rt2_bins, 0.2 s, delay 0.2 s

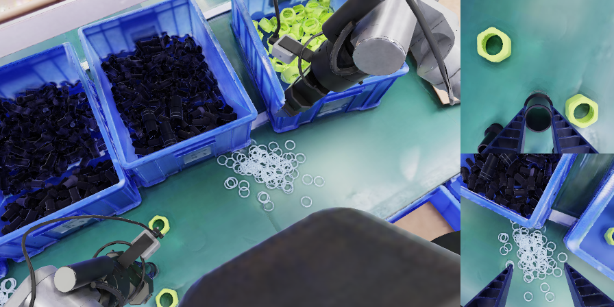R 406 -280 248, 33 29 -90, 41 -90 -14, 63. L 263 153 77, 11 -32 -94, -94 -35 1, 28. Camera 139 4 862, 33 -18 -92, -48 -88 0

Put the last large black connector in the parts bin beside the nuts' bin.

0 107 166 117 136 118 163 99 150 114 163 122 124 133 255
